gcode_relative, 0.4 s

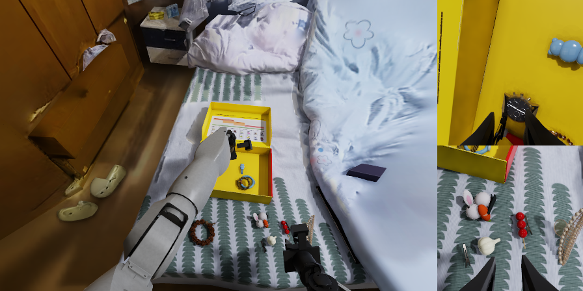R 329 -168 131, 71 2 -71, 9 -99 6, 24. L 726 11 65, 33 -11 -94, -94 -11 -32, 29. Base. Camera 161 61 876, 60 -1 -80, -2 -100 -1

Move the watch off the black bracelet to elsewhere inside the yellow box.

T1 G91 G1 X0.0 Y0.0 Z0.0 A0.0 B0.0 C0.0 S25.3
T2 G91 G1 X-0.4 Y-1.2 Z0.9 A0.1 B0.0 C-0.2 S30.3
